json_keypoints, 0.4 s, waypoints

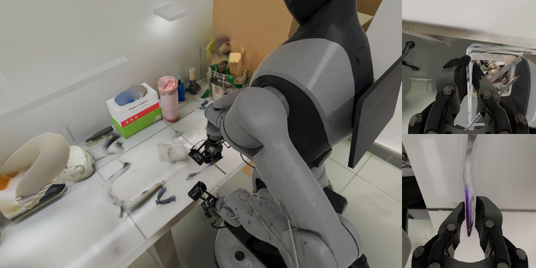R 219 132 16, -9 22 -97, 99 -8 -11, 14. L 98 267 -34, 55 -2 -84, 12 -99 10, 2. Camera -205 595 893, 49 -46 -74, -69 -72 0
{"right": {"points": [229.0, 105.2, 132.1, 201.7, 133.3, 17.4, 235.6, 130.5, 13.7]}, "left": {"points": [32.2, 270.1, 66.0, 99.1, 256.5, -33.2, 96.5, 277.9, -35.5]}}

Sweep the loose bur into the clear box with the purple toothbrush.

{"right": {"points": [242.6, 123.1, 132.2, 222.5, 150.0, 16.6, 242.3, 148.4, 14.5]}, "left": {"points": [29.0, 293.3, 66.1, 95.6, 279.9, -33.3, 93.4, 299.6, -35.5]}}
